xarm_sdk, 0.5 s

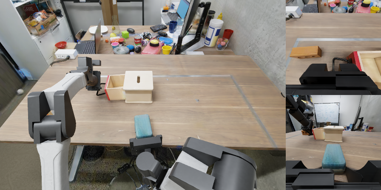R 320 29 10, 98 14 -15, 15 -99 1, 70. L 603 294 37, 69 1 -72, 1 -100 0, 6. Camera 13 24 621, 69 2 -73, 2 -100 -1
right.set_servo_cartesian([320.3, 29.4, 9.8, 174.3, -81.4, 14.0])
right.set_gripper_position(808)
left.set_servo_cartesian([603.4, 294.2, 36.6, -179.9, -43.8, 0.6])
left.set_gripper_position(67)

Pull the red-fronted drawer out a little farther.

right.set_servo_cartesian([320.4, 29.7, 9.8, 174.2, -81.4, 14.1])
right.set_gripper_position(341)
left.set_servo_cartesian([603.9, 293.9, 74.7, -179.6, -46.0, 0.6])
left.set_gripper_position(324)
